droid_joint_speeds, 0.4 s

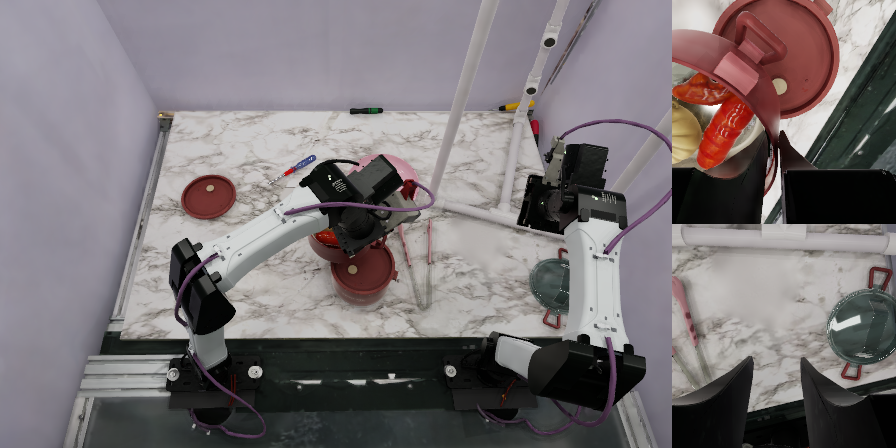R joints -15 68 74 -61 0 0, 259 -370 222, 54 -14 -83, -25 -97 1, 39. L joints -56 104 106 -73 4 12, 207 -4 206, 14 -32 -94, -93 -37 -1, 9. Camera -169 51 972, 49 -2 -87, -1 -100 1

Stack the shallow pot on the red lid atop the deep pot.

[0.00, 0.00, 0.00, 0.00, 0.00, 0.00, 0.56, -0.10, 0.01, -0.10, 0.10, -0.01, -0.04, 1.00]
